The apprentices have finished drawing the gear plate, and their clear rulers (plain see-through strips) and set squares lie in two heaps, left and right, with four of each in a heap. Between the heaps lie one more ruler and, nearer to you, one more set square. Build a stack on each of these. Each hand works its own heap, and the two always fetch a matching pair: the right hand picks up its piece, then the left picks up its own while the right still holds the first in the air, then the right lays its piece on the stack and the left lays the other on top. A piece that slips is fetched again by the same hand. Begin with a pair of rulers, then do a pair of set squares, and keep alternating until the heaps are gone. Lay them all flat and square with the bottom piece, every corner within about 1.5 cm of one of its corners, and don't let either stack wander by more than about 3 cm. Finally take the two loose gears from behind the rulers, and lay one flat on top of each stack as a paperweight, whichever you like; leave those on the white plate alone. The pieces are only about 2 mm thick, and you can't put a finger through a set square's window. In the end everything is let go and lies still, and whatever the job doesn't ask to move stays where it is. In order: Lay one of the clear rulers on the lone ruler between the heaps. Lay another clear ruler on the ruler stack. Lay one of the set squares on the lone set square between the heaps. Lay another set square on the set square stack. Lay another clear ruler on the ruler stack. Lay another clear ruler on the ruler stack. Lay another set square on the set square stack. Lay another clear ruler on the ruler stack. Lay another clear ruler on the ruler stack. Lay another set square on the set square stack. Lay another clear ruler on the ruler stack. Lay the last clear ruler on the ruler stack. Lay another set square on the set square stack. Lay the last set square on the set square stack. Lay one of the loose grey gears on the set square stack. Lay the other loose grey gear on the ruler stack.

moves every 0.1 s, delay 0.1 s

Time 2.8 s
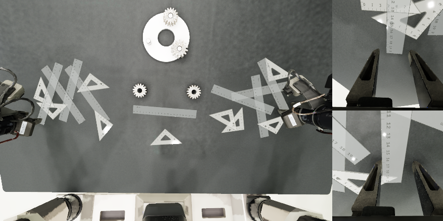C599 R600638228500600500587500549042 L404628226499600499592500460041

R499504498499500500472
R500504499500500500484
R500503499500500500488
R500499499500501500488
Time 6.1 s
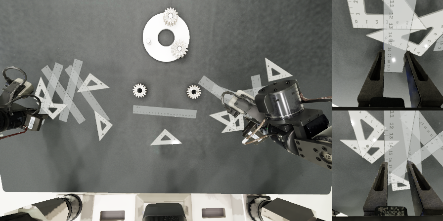C599 R558621226500600502552498585027 L405638227506600498591494460027

R437505495499478500490 L500497499499500499488
R437505495499478499490 L500494498499500500488
R441508495499480499490 L500483499
R445511495499482499490 L500474501
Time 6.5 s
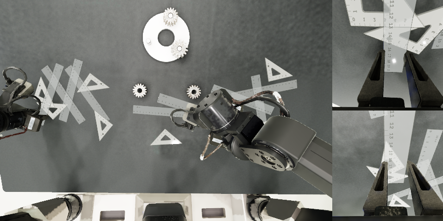C599 R538621225499600503529498596027 L405637226507600496591492460027

R459513496499486499490 L499468504
R468514496499489499490 L499468503
R482511497500494498490 L499475502
R490508498500497499490 L499483502
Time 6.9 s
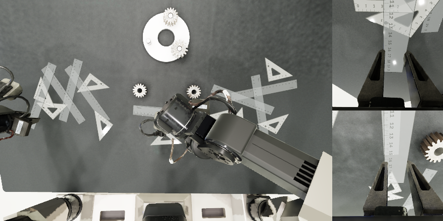C599 R523625225499600502512498599027 L405626226507600495591492460027

R496505498 L499491501
R498502499 L499496501
R498502499 L500498501
R499502499
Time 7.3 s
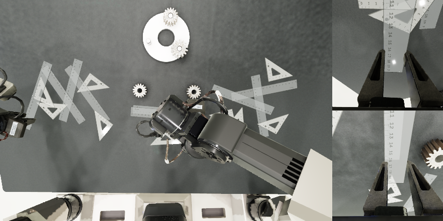C599 R522626225500600502510498599027 L405623226506600496591493460027

R499502499
R498502499
hold
hold
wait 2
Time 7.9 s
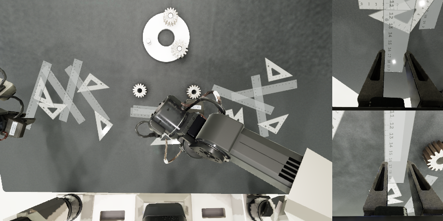C599 R521626224500600502510498600027 L405623226506600496591493460027

hold
R500505500
R501510501 L499500500
R502519500
R502526499
R503523498
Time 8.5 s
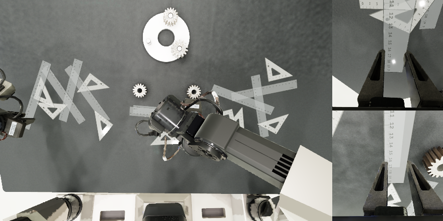C599 R520632225499600503510497599027 L405623226506600497591493460027

R503517498
R502509500 L503500500500501500490
R502506500 L506500500500502500490
R502503499499500499514 L521500500501509501490
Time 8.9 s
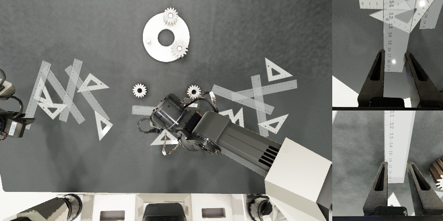C599 R521636225499600503509497600027 L406623227507600497591493459027

R502502499499500499512 L534500500501515501490
R501501500499500500508 L556499500501523500490
L568500501502529501490
R502490501 L578500501502533499490
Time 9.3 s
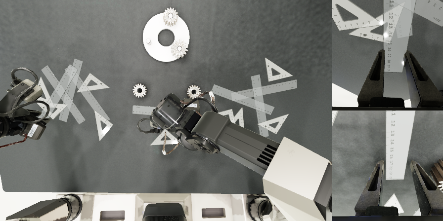C599 R521637224500600502509498600038 L420623227503600496580496439027

R501481500 L581500500501534499490
R507473500500503500500 L582500501502534499490
R514469500501506501500 L584502499501534499490
R536477501501513501500 L582505499501533499490
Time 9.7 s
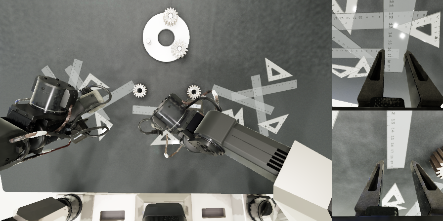C599 R524629223502600500513500599038 L454622228501600500540499408027

R553485499500519501500 L581508499501533500490
R566496497500522500529 L570510498500529501490
R565500498501522501529 L561512498500525500490
R551501497500517501516 L540512498500516501490
